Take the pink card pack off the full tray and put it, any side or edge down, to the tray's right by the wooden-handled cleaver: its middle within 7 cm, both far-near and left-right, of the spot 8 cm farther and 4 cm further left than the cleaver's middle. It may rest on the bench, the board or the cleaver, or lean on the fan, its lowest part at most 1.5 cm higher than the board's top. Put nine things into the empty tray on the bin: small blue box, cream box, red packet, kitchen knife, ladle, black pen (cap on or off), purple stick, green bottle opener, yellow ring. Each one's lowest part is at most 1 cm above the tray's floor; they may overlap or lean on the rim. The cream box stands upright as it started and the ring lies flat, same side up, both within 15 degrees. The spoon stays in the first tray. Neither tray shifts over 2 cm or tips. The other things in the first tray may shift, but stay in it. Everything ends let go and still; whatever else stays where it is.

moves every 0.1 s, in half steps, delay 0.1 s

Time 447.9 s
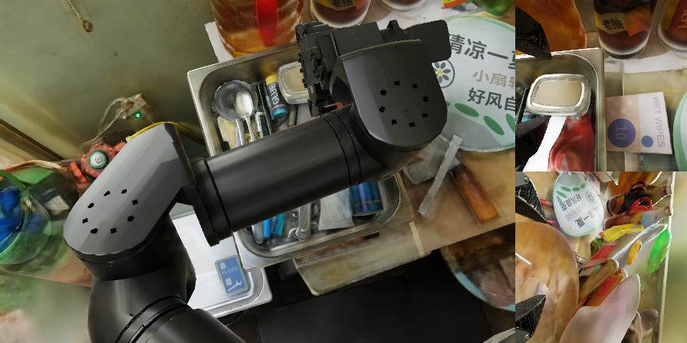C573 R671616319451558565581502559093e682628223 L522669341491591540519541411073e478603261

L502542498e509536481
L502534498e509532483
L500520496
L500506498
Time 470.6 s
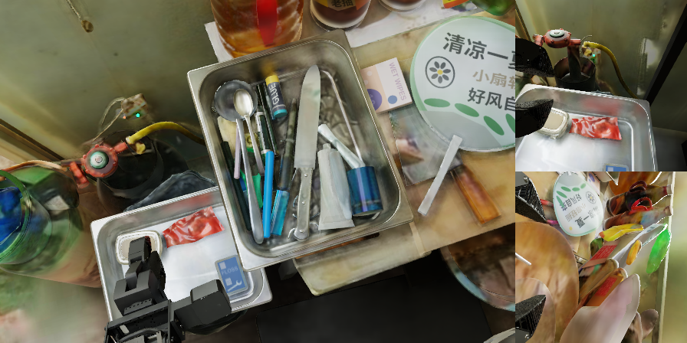C573 R671616319451558565581502559093e682628223 L455705281495574567520567428029e492619168

L490366497487564521500
L498360498487562519500
L496358500487564519500
L508366505487568521500
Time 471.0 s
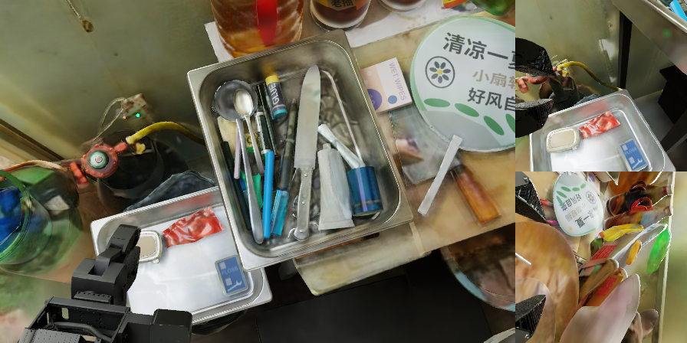C573 R671616319451558565581502559093e682628223 L456682280513580559482560422029e474602169

L515374509486572523500
L545394517486576523500
L562408526486576523500
L596440532485574521500
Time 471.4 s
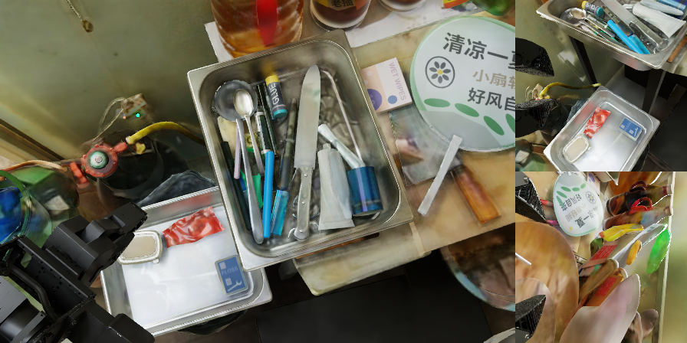C573 R671616319451558565581502559093e682628223 L466656282528589536432545443029e458584185

L614466537487570519500
L632494532487568517500
L634510533487564517500
L626518530485562517500
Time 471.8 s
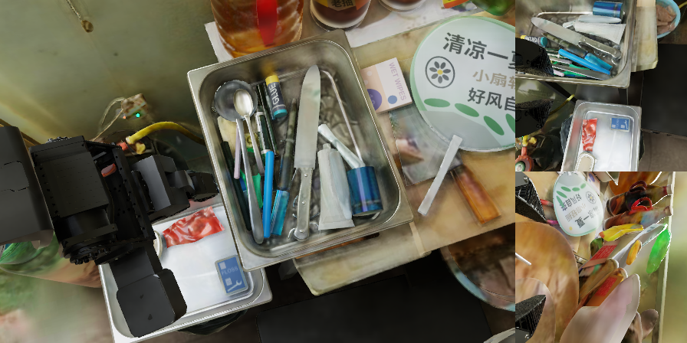C573 R671616319451558565581502559093e682628223 L490653290528595515408531477029e452571211

L617520525485564517500
L591522522489548513500
L569524520493532510500
L557540522496516506500
